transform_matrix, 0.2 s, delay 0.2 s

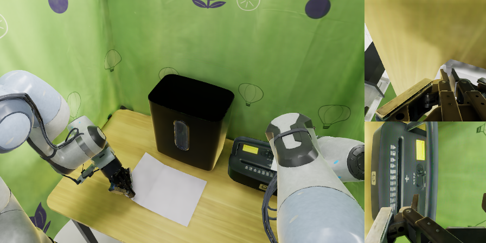R 553 -313 315, 63 30 -72, 74 4 67, 84. L 322 172 52, -17 -63 -76, 95 10 -30, 8. Camera -84 -211 1001, 64 27 -72, 39 -92 0
right matrix: -0.226 0.744 0.628 0.553 0.954 0.040 0.296 -0.313 0.195 0.667 -0.720 0.315; gripper: 0.084
left matrix: -0.258 0.950 -0.173 0.322 0.772 0.095 -0.629 0.172 -0.581 -0.296 -0.758 0.052; gripper: 0.008

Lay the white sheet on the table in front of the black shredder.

right matrix: -0.225 0.744 0.629 0.553 0.955 0.040 0.295 -0.313 0.195 0.667 -0.719 0.315
left matrix: -0.095 0.993 -0.068 0.299 0.816 0.039 -0.577 0.169 -0.571 -0.110 -0.814 0.030; gripper: 0.000
